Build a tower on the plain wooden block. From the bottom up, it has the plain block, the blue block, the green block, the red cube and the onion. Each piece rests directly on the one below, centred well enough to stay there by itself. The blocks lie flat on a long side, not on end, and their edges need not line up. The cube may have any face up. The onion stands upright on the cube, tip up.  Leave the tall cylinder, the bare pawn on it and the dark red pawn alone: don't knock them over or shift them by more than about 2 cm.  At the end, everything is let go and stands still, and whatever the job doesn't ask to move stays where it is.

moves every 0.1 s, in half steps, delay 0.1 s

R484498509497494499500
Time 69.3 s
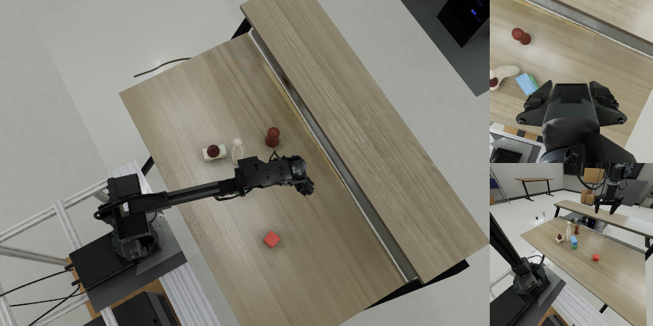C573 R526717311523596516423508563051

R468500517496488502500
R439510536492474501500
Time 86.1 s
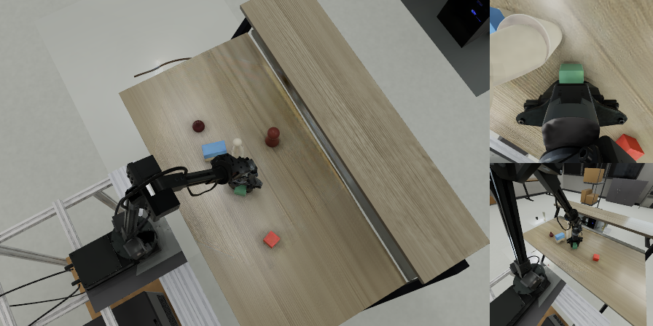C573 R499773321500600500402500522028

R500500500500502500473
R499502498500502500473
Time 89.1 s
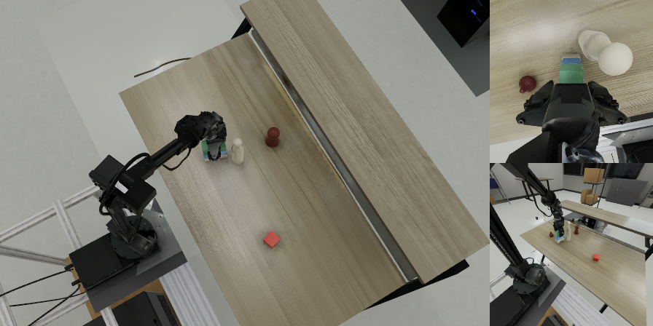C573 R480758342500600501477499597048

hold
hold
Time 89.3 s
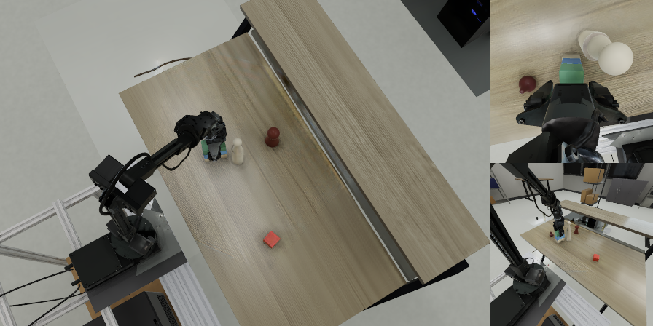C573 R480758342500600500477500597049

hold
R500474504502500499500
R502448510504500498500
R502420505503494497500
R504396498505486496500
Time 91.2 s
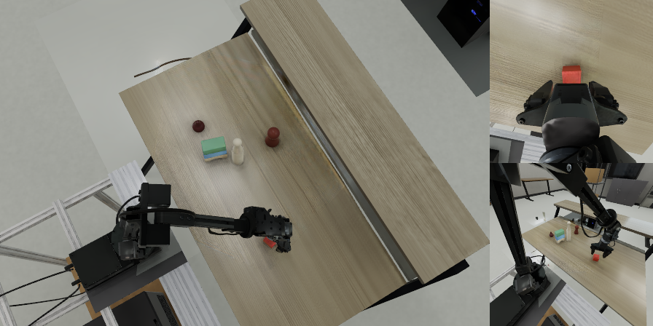C573 R516762286500600499427501568049

R496514500
R501504502
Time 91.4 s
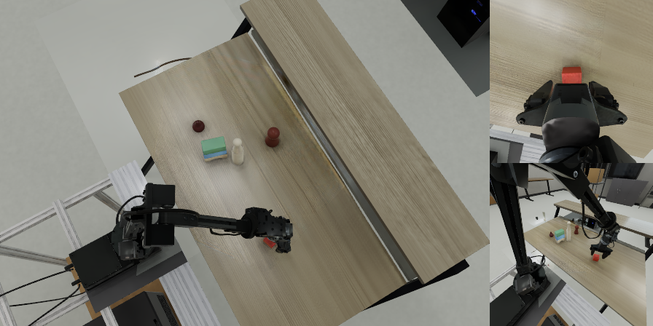C573 R516764286499600499426500568049

hold
hold
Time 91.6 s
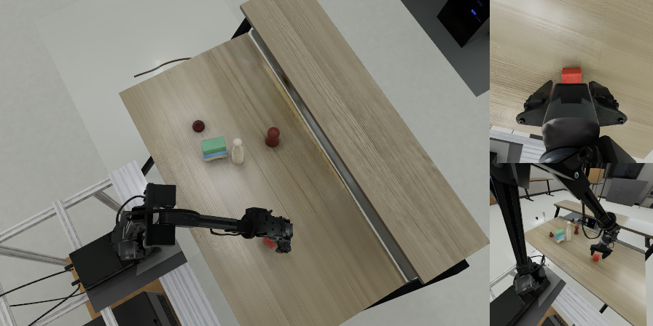C573 R516764286499600499426500568049

hold
R503512501
R502526504
R502534504
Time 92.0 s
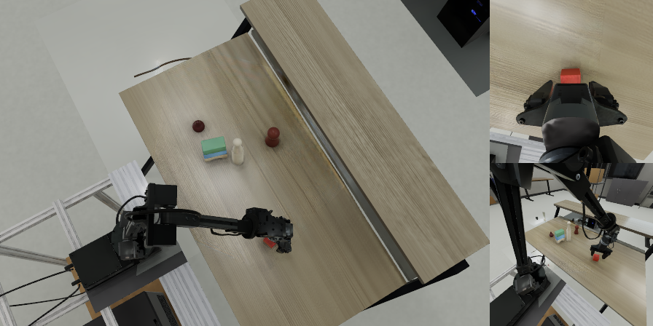C573 R517766286500600499426501568049

R497538503503502501500
R497530503
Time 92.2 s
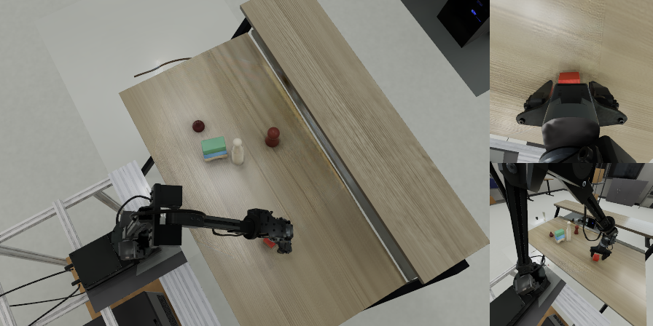C573 R518769286501600499427501568049

R496520500
R498510501500500500460
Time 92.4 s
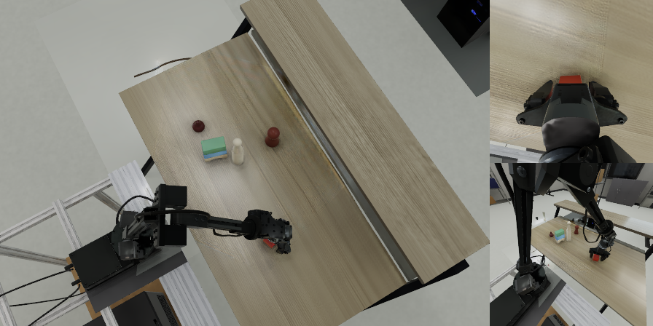C573 R517772287500600500427500568049

R498506501500500500460
R499502503503500501465
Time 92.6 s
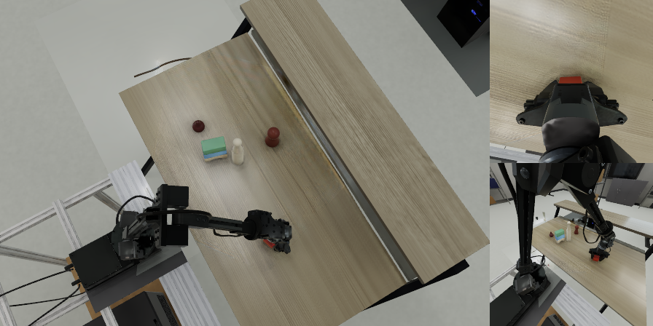C573 R517773287501600500427501568032

R500500500501500502472
R500502500500500500472
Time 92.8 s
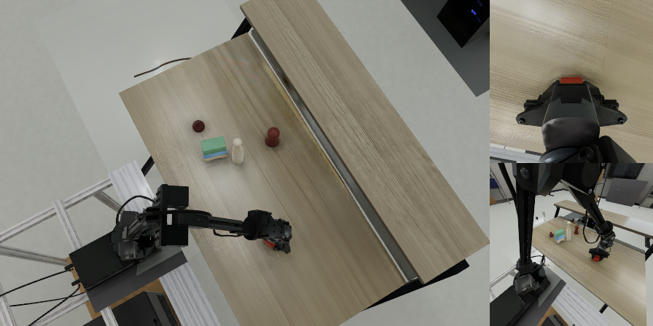C573 R517773287501600500427501568029

R498502501500500500472
R496482502502502499490
R496460502
R478438523500508500490
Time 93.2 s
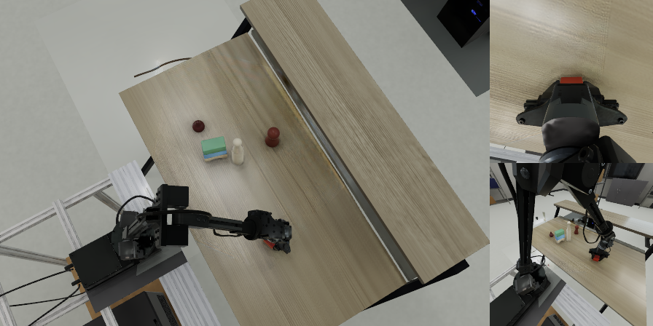C573 R517773287501600500427500568029

R463418545497514497490
R443422569498516495490
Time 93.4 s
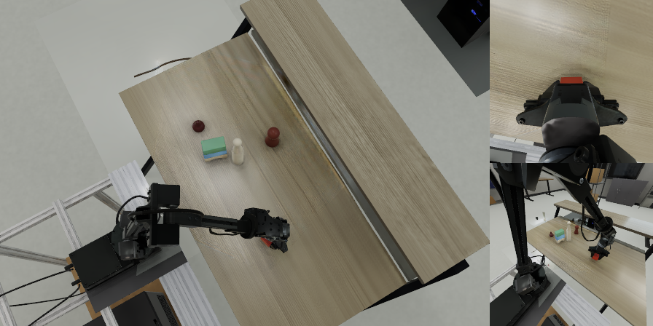C573 R514767289499600501431499573029

R427434587498520495490
R415440589498522496490
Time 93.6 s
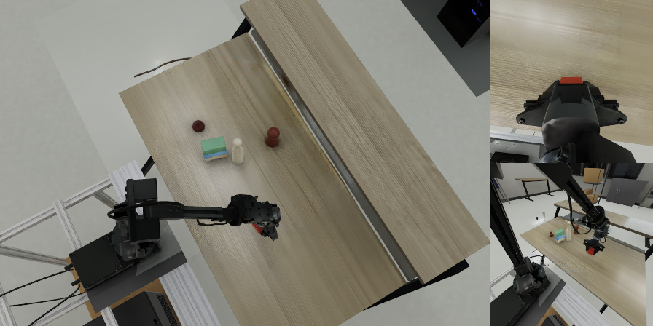C573 R510761294500600501437499578029

R413442589500520496490
R425438597501520493490
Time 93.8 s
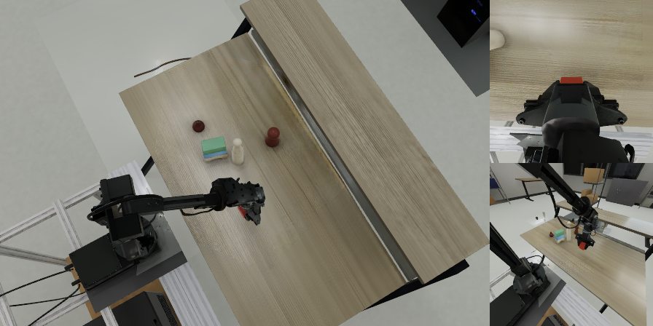C573 R501756303499600501447499585029

R439436608501520493490
R450446619499518494490
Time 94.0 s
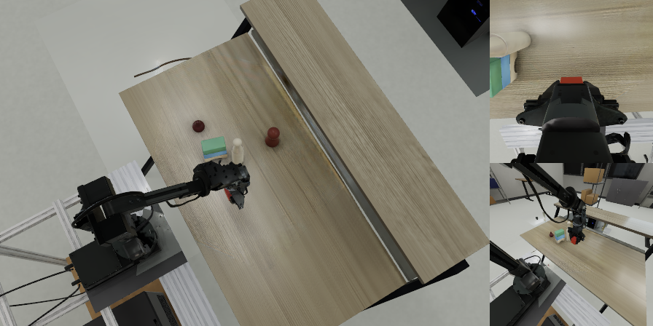C573 R493751312499600501458498591029

R458456626500516496490
R462474616499510498490
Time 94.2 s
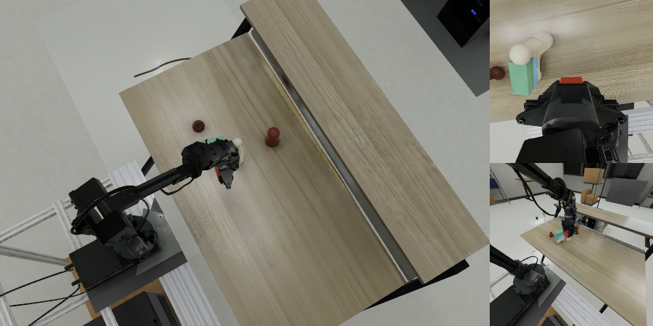C573 R487745325500600501470499595029

R467490602497506499490
R475516562
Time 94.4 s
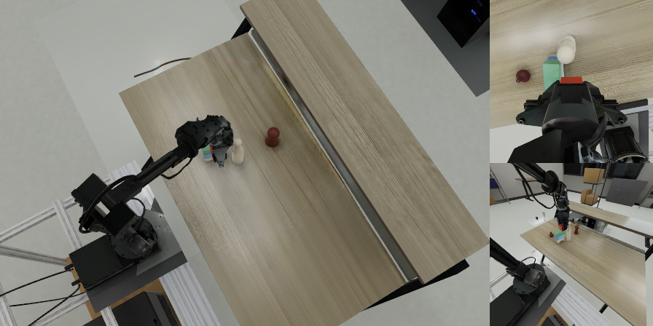C573 R484743337500600502476498597029

R484534529497498499490
R494528507
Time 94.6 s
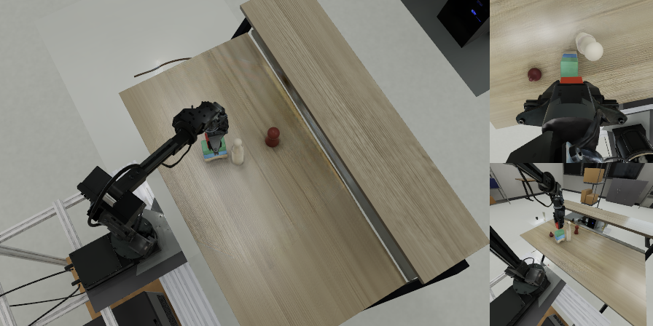C573 R481745342499600501476499597029

R500516500
R500508500
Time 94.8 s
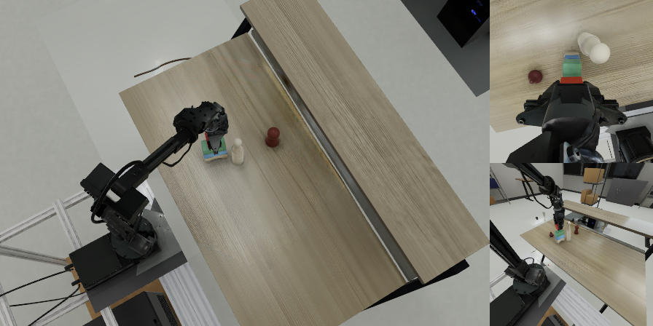C573 R481747343499600501476499597029

R502502499
hold
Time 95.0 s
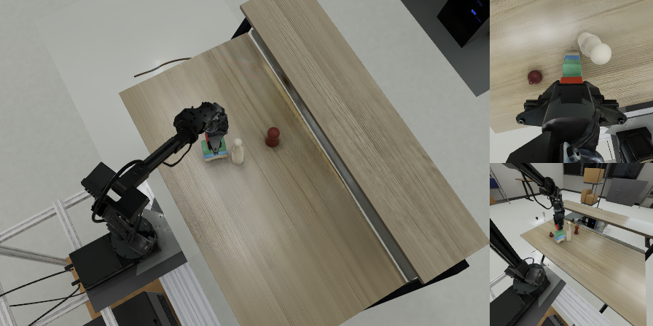C573 R481747343499600501476499597029

hold
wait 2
R500506500
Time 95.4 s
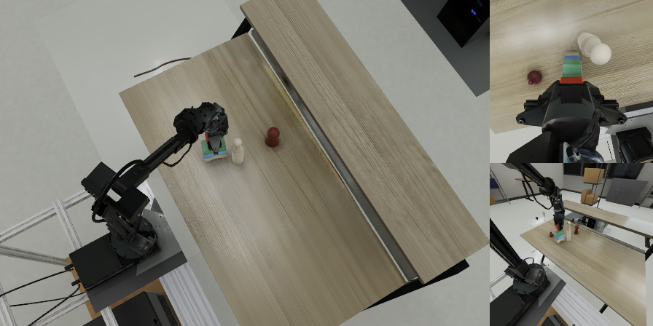C573 R481748343499600500476500597029

R500512500
R500514500
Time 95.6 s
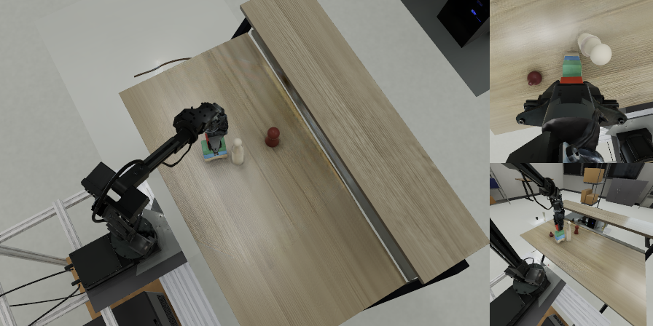C573 R481748343500600501476499597029

R499514498
R501510497
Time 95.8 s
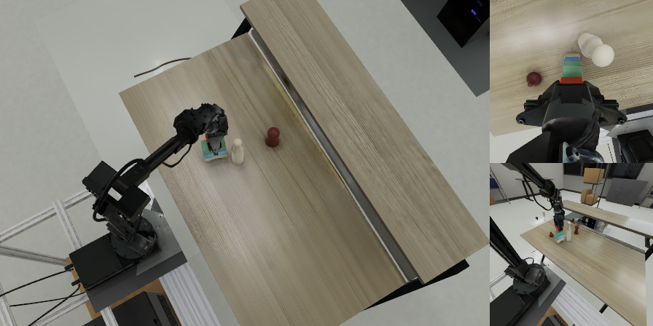C573 R481750343500600501476499597029

hold
R502502499500500500523
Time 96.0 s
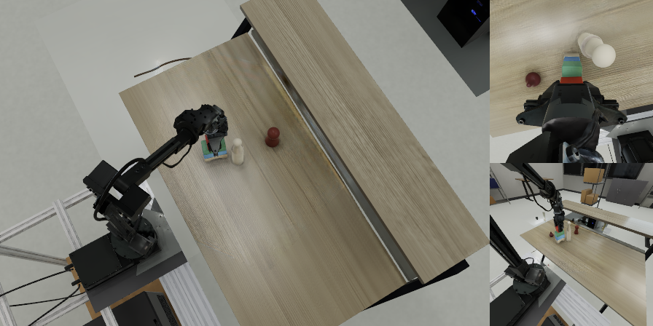C573 R481751343500600500476500597029

R502502499500500500523
R500500500500498500518
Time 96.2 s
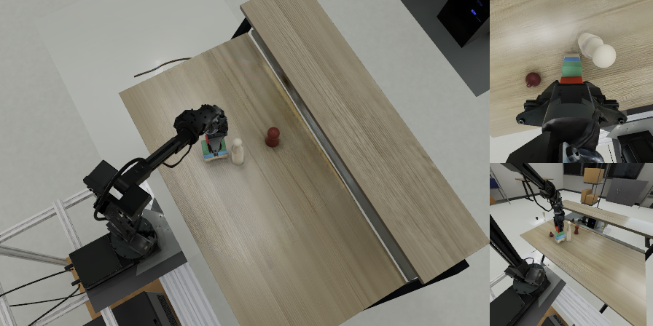C573 R481751343500600500476500597039

hold
hold
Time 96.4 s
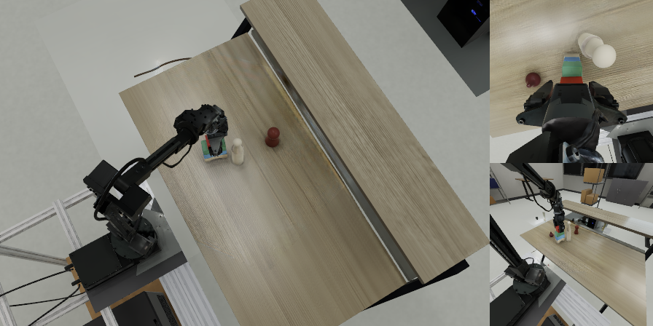C573 R481751343500600500476500597049

hold
R501478502502500499500
R503454503504500498500
R501428502505498496500
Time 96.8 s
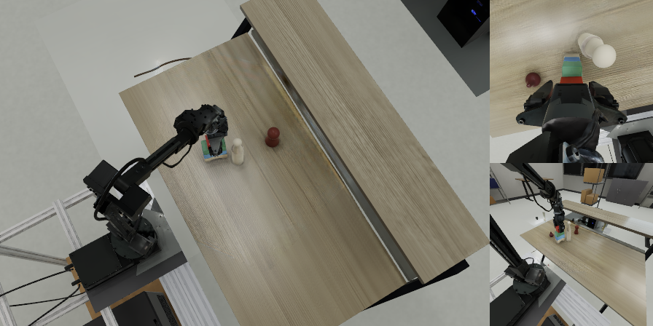C573 R481750342499600500476500597049

R498408501505496496500
R486428524504492498500
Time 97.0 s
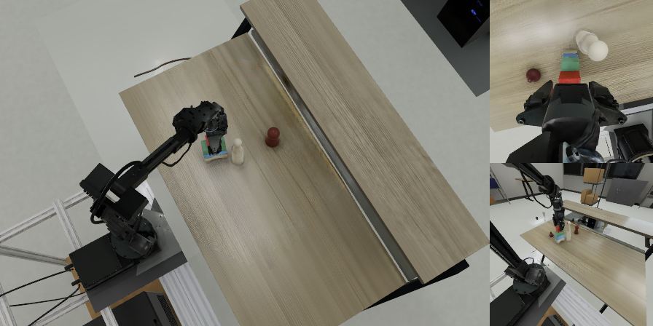C573 R481746342499600499476501597049

R475456546502490499500
R461502570502482499500
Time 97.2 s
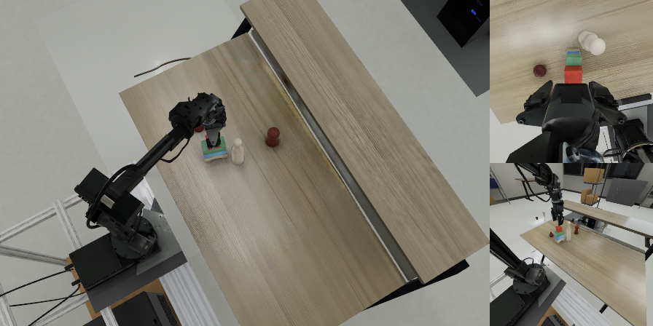C573 R480738343500600500475500597049

R454540584503476497500
R455568575498474501500
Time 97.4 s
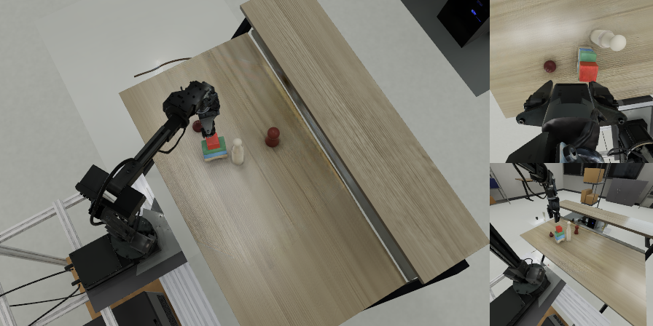C573 R477736349500600501470499595049

R459578564498472501500
R473588534496478502500
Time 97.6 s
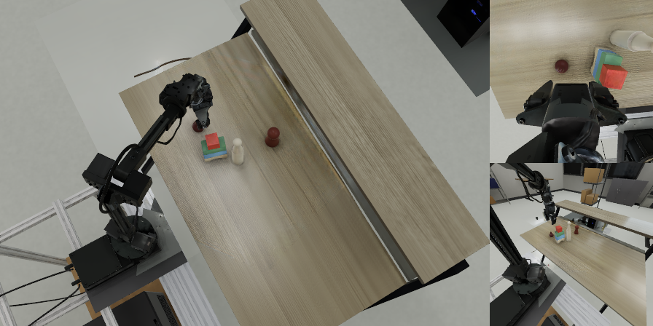C573 R472745358500600501461499592049

R482594508495480502500
R493570499496488502500
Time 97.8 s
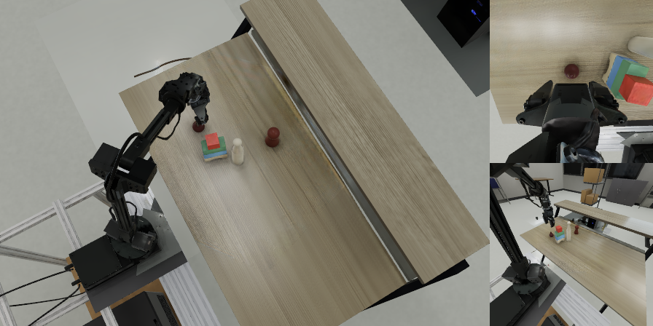C573 R471753362501600502454499589049

R494550496496496502500
R496526500
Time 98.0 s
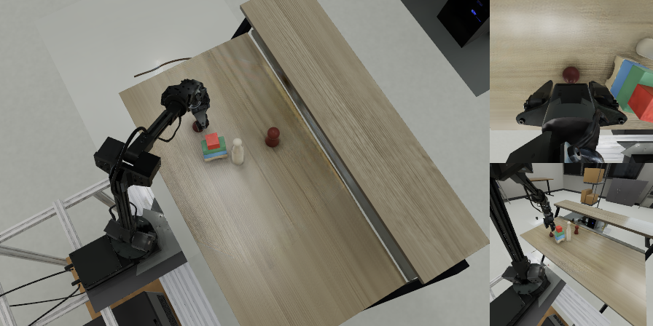C573 R470760362501600501452500588049

R497514499
R498506501
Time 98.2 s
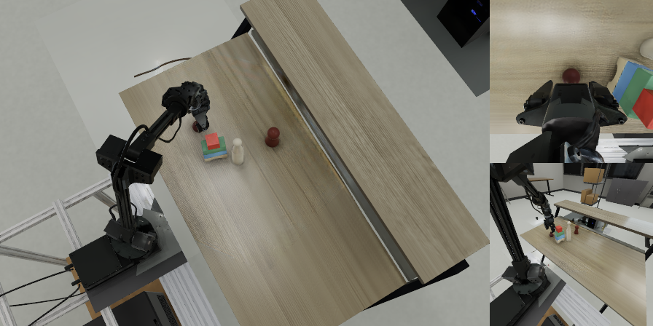C573 R470762362501600500452500588049

hold
hold
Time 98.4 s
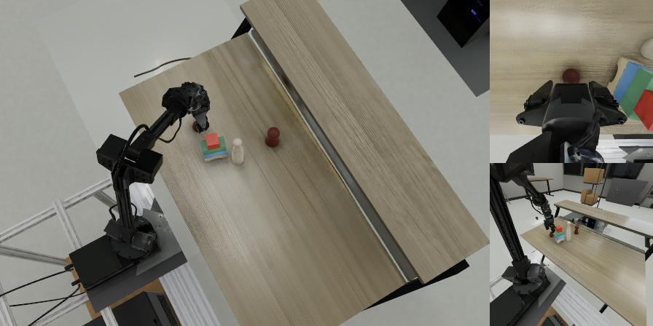C573 R470763362501600500452500588049

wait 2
R498514501
R500526500
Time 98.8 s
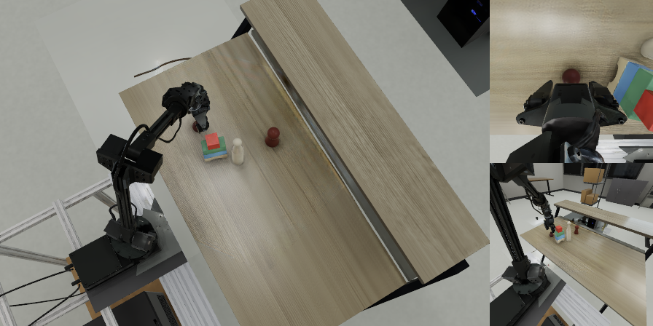C573 R470763362501600501452500588049

R499536498
R498540496498498501500
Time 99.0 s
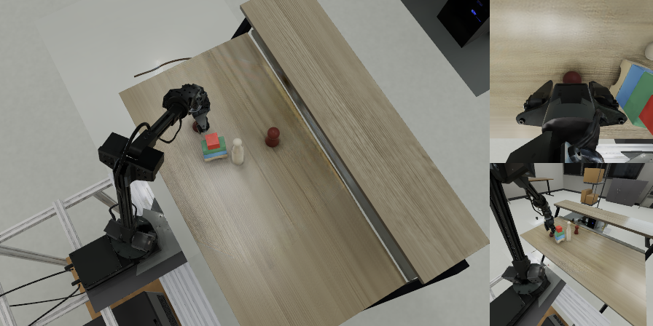C573 R470766362501600501451500587049

R497534497
R498528496
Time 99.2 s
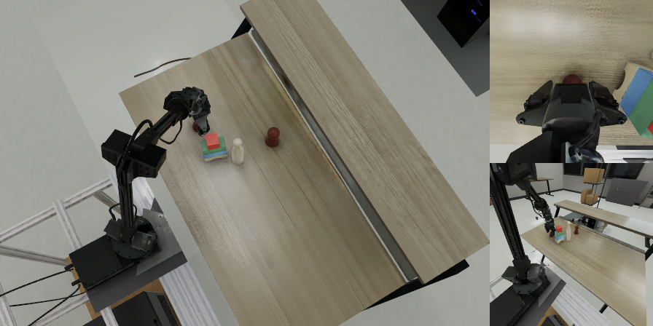C573 R470770362501600501451500587049

R499518498
R499512498
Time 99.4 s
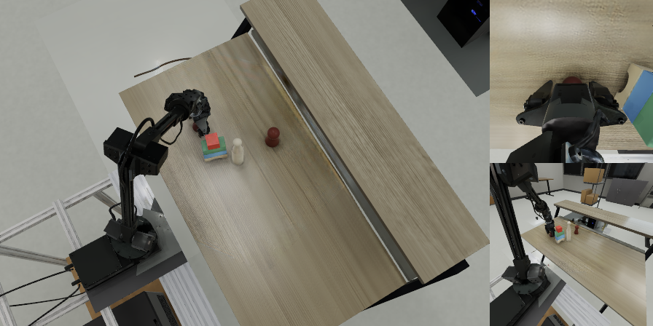C573 R470772362501600501450500587049

R500506500500500500460
R500502500500500500460
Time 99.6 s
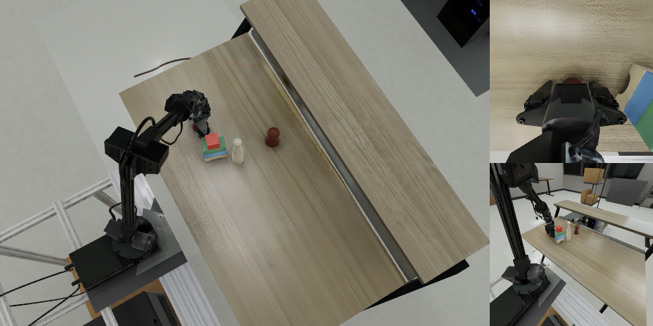C573 R470773362501600501450500587049

R500502500500500500465
R500502500500500500469
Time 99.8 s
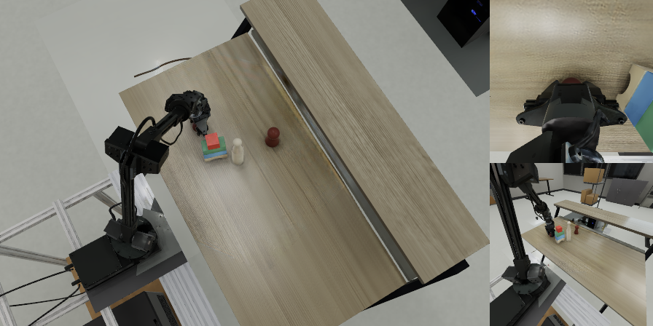C573 R470773362501600500450500587032

R500500500500500500469
R500500500500500500469
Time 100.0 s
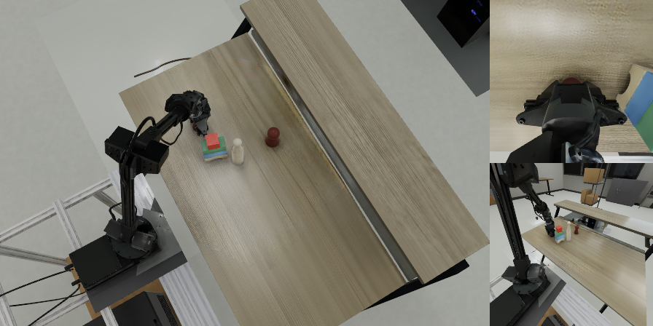C573 R470773362501600501450500587032

R499478498
R496456495
R494410501504500498490
R494366507507502497490
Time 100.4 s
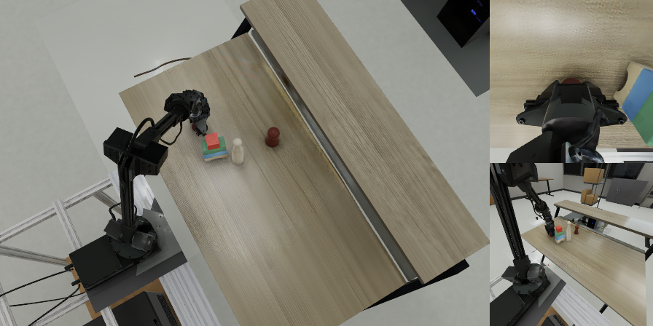C573 R469772361500600500450501587032

R496350500509502496490
R498348490509502496490
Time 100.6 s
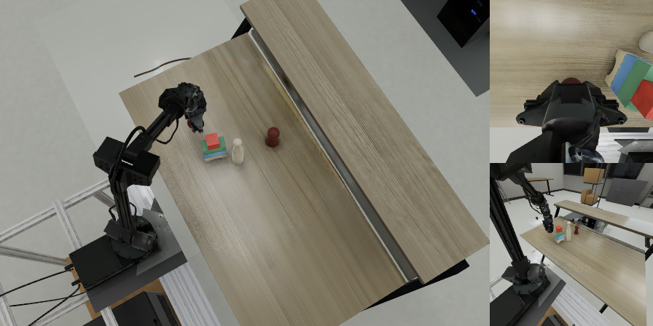C573 R468758360499600498449502586032

R525372463507502497490
R553396443507502497490
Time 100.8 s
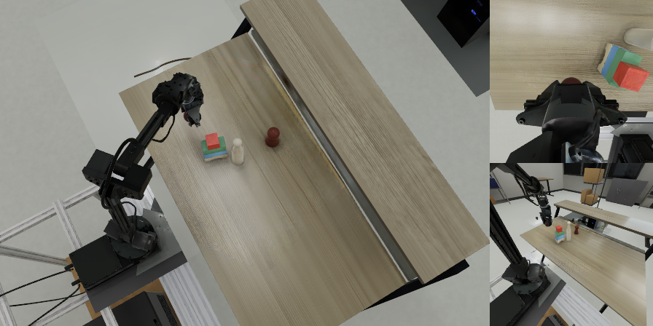C573 R467745358499600499449501586032

R569446425505504496490
R577482417505508496490
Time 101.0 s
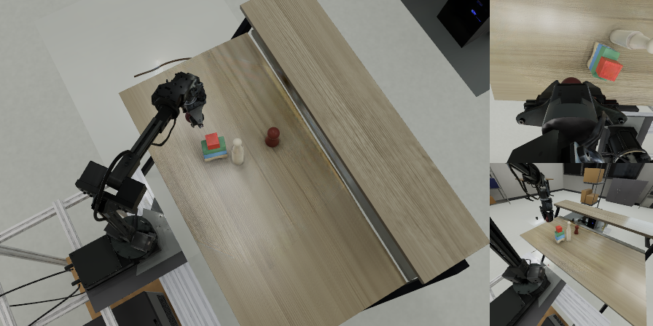C573 R472737353500600500447500585032

R553514441499508498490
R529538467497508499490
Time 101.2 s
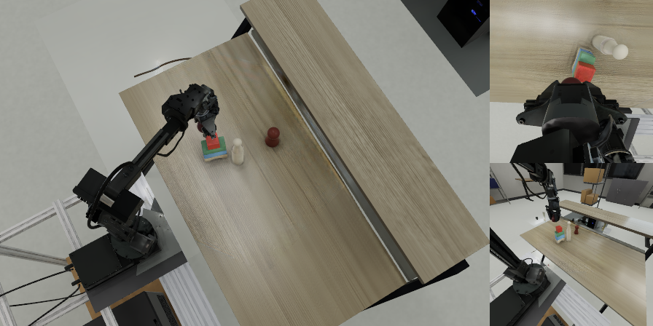C573 R477736347500600501447500585032

R514530487
R504516494
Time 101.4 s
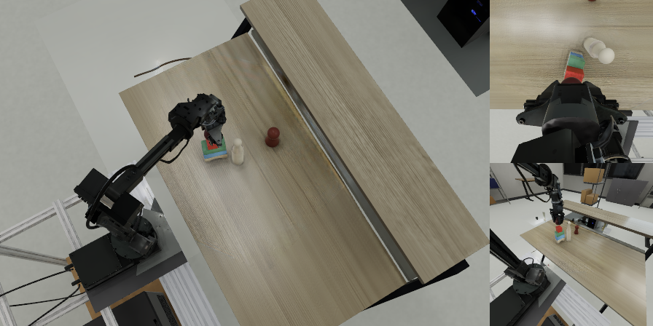C573 R481739343501600501450500587032

R503506497
hold
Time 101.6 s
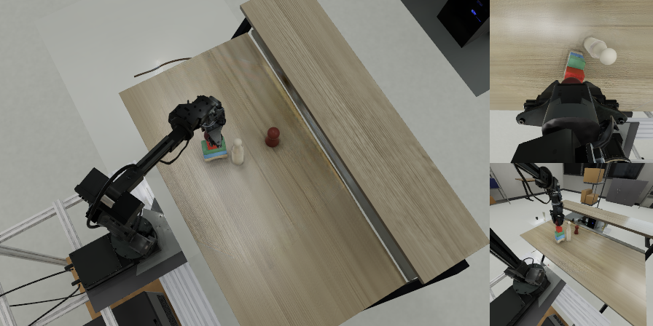C573 R480741343501600501450500587032

hold
hold
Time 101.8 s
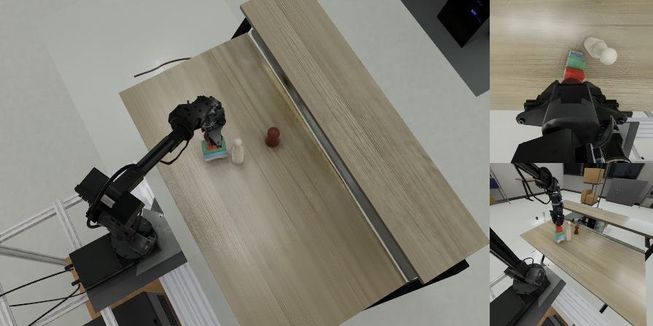C573 R480741343501600501450500587032

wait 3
R502506499
R502510499
R501514497
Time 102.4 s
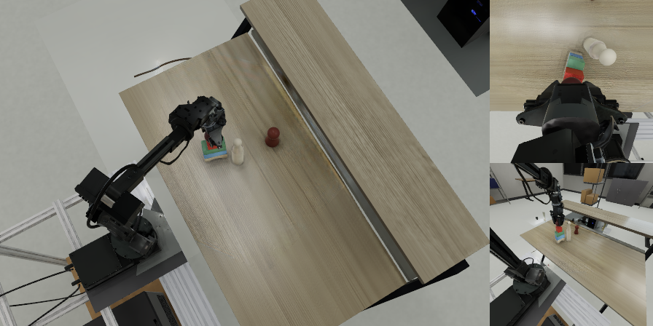C573 R481741343502600501450500587032

R501514497
R501510497
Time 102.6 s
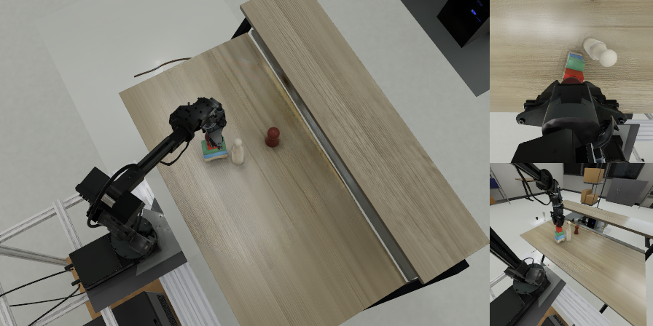C573 R481742343502600501450500587032

R500506500
R500504500498500501519
